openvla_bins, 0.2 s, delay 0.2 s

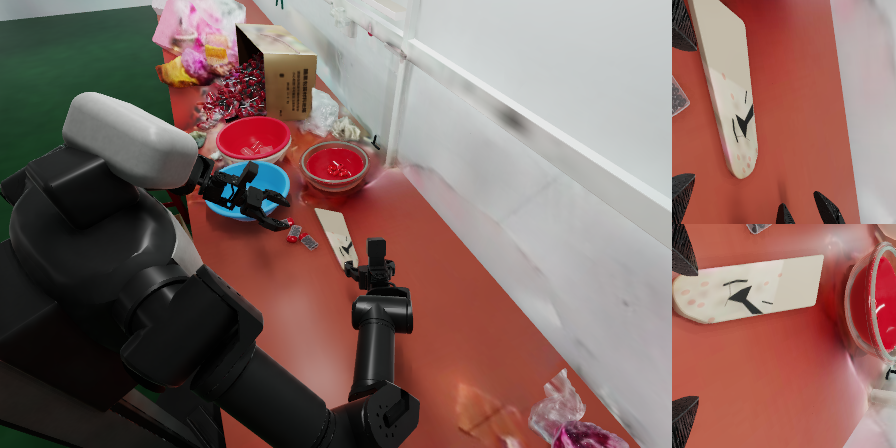R 99 116 1069, -3 -23 97, 100 -3 2, 91. L -145 -23 1097, 83 33 45, 8 73 -67, 91. Camera 966, 0 -68 -73

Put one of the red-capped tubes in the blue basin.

128 128 128 128 128 128 254 128 128 128 128 128 128 254
